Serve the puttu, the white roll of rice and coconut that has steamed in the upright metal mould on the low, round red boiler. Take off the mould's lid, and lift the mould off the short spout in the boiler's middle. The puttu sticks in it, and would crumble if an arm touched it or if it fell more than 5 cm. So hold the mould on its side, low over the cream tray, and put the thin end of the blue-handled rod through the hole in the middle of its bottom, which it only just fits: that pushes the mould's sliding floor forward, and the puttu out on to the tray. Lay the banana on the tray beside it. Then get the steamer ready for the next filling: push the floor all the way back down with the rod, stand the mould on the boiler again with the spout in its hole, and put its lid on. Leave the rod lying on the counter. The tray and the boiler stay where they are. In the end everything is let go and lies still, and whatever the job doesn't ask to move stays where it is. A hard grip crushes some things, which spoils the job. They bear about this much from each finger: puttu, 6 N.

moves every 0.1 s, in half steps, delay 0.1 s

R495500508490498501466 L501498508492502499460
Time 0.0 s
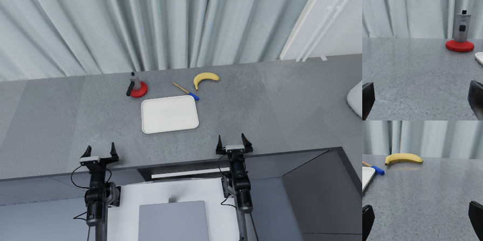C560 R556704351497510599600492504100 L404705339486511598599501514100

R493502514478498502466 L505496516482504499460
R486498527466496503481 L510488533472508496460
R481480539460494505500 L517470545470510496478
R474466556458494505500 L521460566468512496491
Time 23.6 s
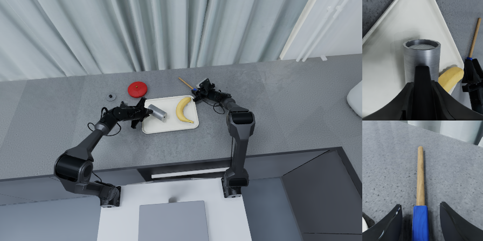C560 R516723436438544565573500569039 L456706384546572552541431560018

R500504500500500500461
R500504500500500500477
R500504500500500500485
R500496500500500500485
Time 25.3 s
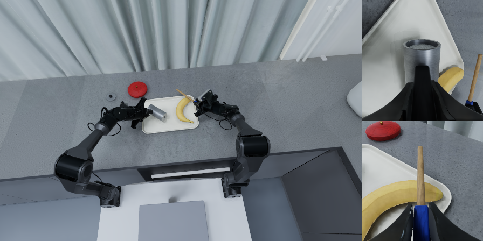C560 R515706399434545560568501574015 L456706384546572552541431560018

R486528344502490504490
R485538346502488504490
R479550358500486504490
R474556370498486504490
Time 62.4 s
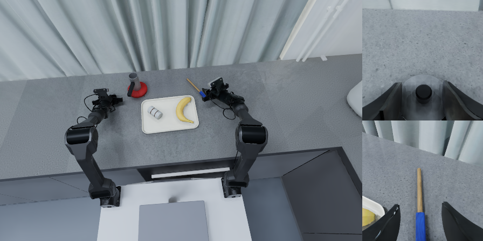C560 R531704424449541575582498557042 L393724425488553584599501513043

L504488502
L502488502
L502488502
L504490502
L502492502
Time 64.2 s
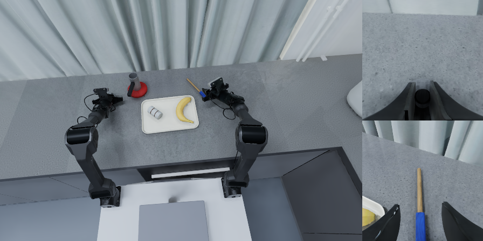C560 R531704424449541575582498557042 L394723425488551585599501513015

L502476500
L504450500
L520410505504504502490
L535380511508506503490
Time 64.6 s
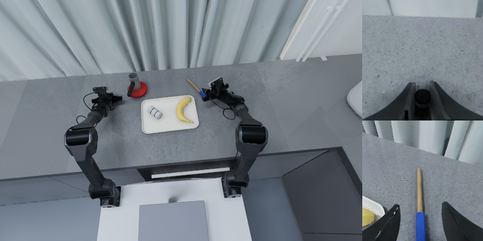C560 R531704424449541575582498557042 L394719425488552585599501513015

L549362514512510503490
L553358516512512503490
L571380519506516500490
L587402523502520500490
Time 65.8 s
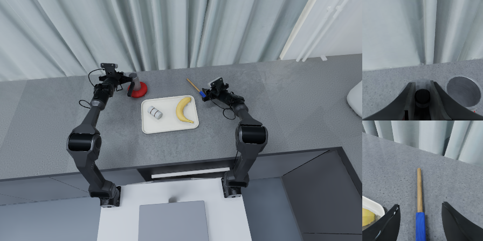C560 R531704424449541575582498557042 L418687433503548588600501496015

L500504504
hold
hold
L500496502
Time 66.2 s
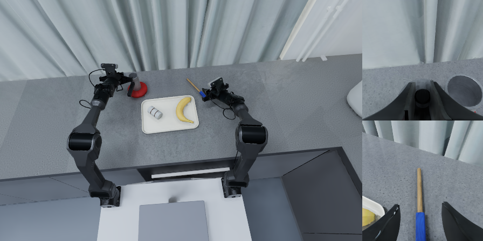C560 R531704424449541575582498557042 L418688433503549587600500496015

L500496502
L500496502
hold
hold
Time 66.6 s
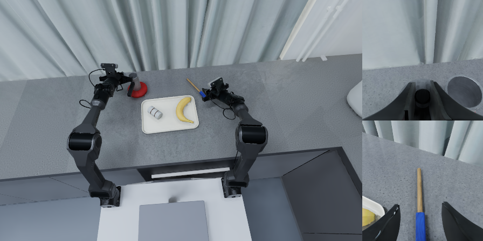C560 R531704424449541575582498557042 L418687433503549587600500497015

hold
L516498505500504500490
L531496508502508500490
L549498512502510502490
L559502514502512500490
L555504514500510498490
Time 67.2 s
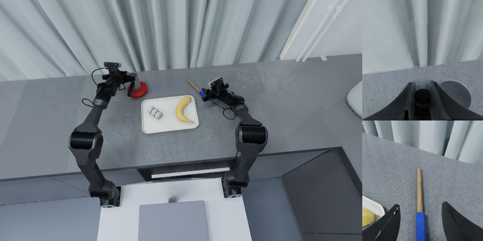C560 R531704424449541575582498557042 L423687435506547588600501492015

L547504512500510500490
L533504509500506500490
L524504504
L514504501
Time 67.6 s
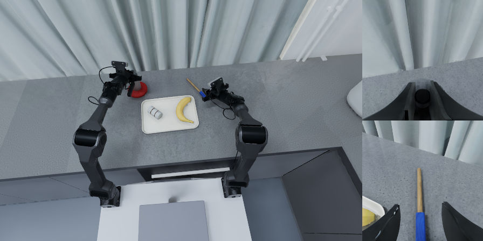C560 R531704424449541575582498557042 L431688437511547587599500487015

L504502500500502500490
L500502502
L498502502500502502490
L498504502
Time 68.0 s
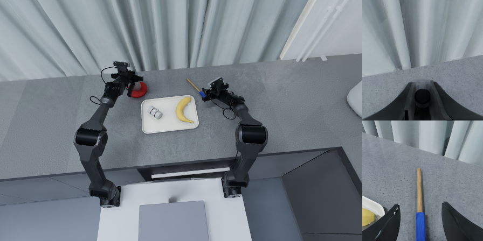C560 R531704424449541575582498557042 L432690437512548587599501486015

L496506502498498500490
L496508502
L496508502496498498490
L496508500
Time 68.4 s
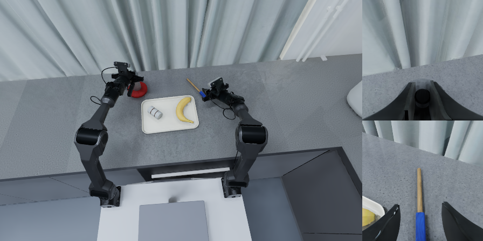C560 R531704424449541575582498557042 L432691438512548587599501487015

L498506498
L496506496
L496506496
L496506496
L498506496
L498506498
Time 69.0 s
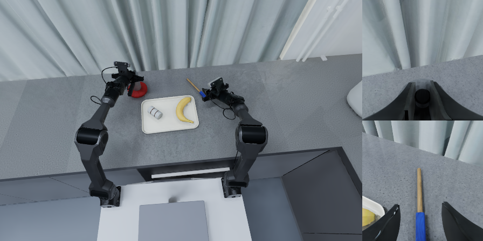C560 R531704424449541575582498557042 L432691438512548587599501487015

L496506498
L498504498
L498504498
hold
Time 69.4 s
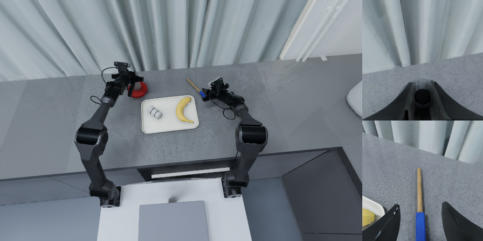C560 R531704424449541575582498557042 L432691438512550586599500487015

hold
L498500500502500500529
L498500500502500500529
L498500500502500500522
hold
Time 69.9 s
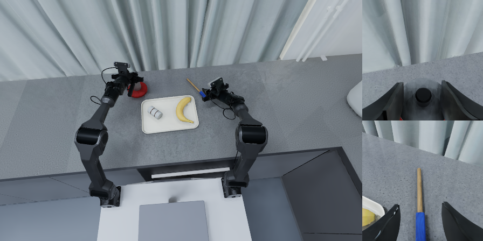C560 R531704424449541575582498557042 L432692438511550586599500487041

L502496500
L502496500
hold
L499478486
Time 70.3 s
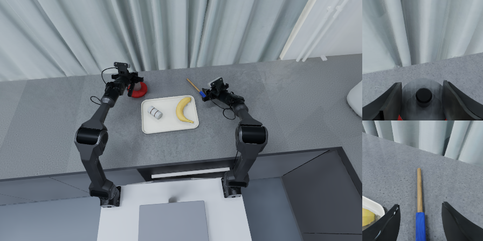C560 R531704424449541575582498557042 L432692438511549586599500487043

L498460474
L495436456
L492424443
L492428441
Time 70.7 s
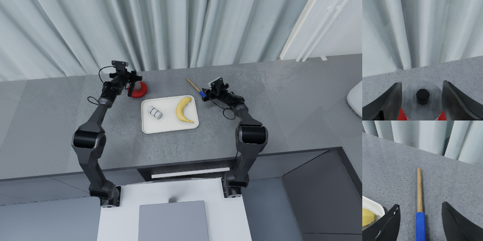C560 R531704424449541575582498557042 L432684434512547587599500486043

L492438445
L495468465494500502500
L495492486494500502500
L498506498494500502500
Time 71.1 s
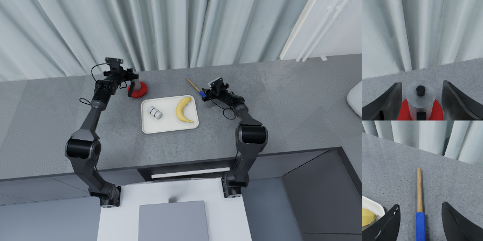C560 R531704424449541575582498557042 L431673426512547587599500486043

L498508502
L498506502
L498506504
L498506504
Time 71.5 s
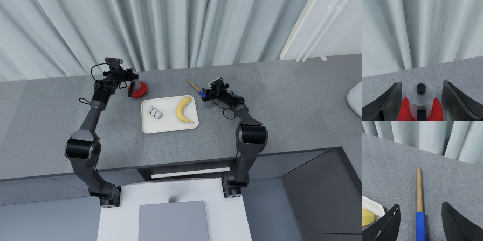C560 R531704424449541575582498557042 L431673425512548587599500486043

L500508504
L500508502
L500506502
hold
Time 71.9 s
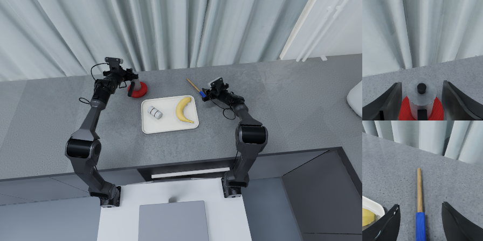C560 R531704424449541575582498557042 L430673426512549586599500486043

hold
hold
hold
hold
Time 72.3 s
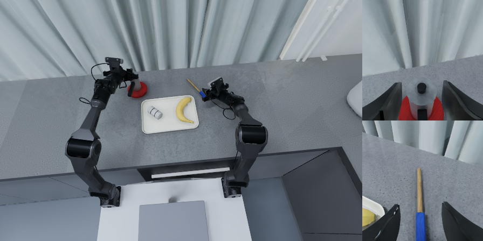C560 R531704424449541575582498557042 L431674426512549586599500486043

hold
hold
hold
hold
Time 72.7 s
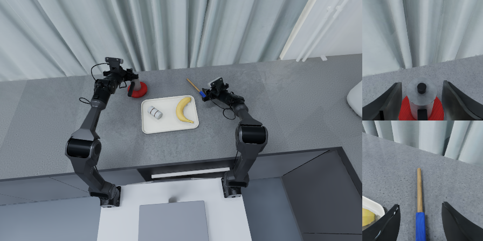C560 R531704424449541575582498557042 L431673426512549586599500486043

hold
hold
hold
hold
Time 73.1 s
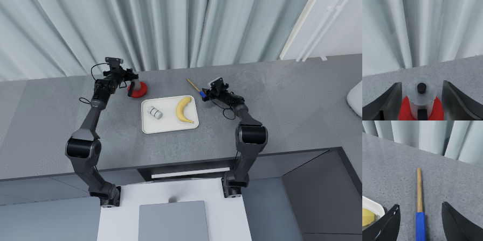C560 R531704424449541575582498557042 L431673426512549586599500486043

done
